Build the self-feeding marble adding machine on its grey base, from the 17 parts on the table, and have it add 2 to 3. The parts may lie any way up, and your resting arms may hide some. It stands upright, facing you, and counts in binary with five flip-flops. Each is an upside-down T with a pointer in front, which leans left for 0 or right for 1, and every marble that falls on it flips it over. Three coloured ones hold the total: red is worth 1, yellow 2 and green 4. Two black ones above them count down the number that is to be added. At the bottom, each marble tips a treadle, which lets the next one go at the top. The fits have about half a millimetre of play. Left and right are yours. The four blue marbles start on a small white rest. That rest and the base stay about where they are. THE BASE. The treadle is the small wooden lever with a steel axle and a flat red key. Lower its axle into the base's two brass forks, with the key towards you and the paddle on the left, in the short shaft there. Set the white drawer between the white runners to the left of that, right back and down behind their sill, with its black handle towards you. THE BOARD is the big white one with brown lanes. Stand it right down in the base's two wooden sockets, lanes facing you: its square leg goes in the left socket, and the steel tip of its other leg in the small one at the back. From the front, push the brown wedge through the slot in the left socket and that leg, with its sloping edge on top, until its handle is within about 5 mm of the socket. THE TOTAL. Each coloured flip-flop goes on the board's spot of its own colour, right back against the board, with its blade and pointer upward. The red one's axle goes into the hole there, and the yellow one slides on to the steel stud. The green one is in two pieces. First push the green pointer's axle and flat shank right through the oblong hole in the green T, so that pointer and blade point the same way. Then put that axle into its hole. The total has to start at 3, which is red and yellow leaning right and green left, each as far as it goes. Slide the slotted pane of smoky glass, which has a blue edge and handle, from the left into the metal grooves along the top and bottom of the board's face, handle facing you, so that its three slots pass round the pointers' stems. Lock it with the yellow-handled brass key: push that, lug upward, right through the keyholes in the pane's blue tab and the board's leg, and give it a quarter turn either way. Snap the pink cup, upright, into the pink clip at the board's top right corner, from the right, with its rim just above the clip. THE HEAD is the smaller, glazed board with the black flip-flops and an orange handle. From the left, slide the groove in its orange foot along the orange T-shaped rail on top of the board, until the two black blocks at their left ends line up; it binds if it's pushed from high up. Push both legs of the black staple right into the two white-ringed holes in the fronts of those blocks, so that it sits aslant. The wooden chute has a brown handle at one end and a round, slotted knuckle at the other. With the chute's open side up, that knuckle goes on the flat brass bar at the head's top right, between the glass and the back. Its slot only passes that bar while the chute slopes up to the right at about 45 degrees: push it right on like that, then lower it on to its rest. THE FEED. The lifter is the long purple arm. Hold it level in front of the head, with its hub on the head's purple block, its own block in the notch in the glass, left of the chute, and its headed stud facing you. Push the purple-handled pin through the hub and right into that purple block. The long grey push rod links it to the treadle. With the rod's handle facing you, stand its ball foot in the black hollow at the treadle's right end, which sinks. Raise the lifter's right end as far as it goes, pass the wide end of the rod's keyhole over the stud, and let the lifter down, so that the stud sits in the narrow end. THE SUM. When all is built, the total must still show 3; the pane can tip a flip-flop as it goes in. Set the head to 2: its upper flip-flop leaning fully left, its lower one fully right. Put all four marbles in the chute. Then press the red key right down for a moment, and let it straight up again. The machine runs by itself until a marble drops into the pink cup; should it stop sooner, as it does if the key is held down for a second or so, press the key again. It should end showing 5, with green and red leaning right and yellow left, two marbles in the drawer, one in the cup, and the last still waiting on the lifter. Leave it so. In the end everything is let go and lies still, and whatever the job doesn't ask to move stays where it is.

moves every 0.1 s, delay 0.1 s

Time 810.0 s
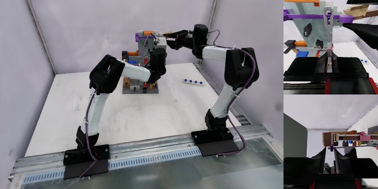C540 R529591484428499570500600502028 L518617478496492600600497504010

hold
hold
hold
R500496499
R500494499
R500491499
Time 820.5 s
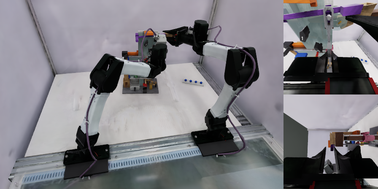C540 R529587484429499570500600501028 L518617482496498600600497504009

R502507502
R502507502
R502507502
R501507502
R501505501
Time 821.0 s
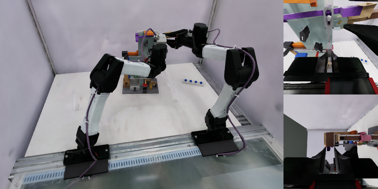C540 R529590484429499570500600501028 L518617482496498600600497504009

R501502501
hold
hold
hold
R508497494 L499499500500499500514
R515494487 L499499500500499500513
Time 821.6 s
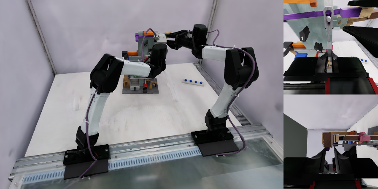C540 R529591484429499570500600501028 L519617482496498600600498504010

R519497483 L499499500500499500512
R519494479500500500500
R514494479
R511496482501498500500
R506500487 L497494491500499500500
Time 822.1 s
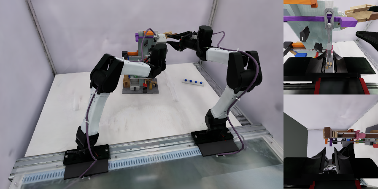C540 R535591480429498570500600502028 L519616482496498600600496504022

R504500491 L496489483
R501496493 L495486479501498499500
R501493494 L495480475502498498500
R502493494 L496472475504498496500
R502493494 L494470478504498496500
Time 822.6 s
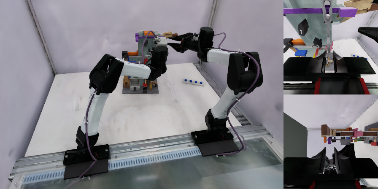C540 R536593479428500570500600501028 L519619478496500600600499504022

R502493495 L493473483504498496500
R501496497 L494480487502498498500
L496487489501499499500
R500503501 L498491490500500500500
R500503501 L500493489500501501500
